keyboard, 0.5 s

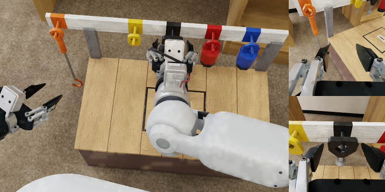R 70 792 487, 7 43 90, 100 0 -8, 73. L -220 793 349, 52 50 69, 80 0 -60, 51. Camera 1184, 0 92 39, 100 0 0

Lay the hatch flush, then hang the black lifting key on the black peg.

R> d1 r22 s48 q2
